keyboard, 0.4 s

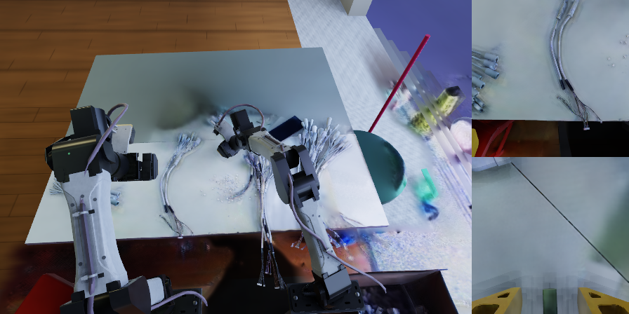R -49 893 664, -49 78 39, 62 0 78, 34. L -270 591 371, -3 89 46, 100 1 5, 94. Camera 908, -1 82 57, 100 1 0

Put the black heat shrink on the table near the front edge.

R> r1 x34
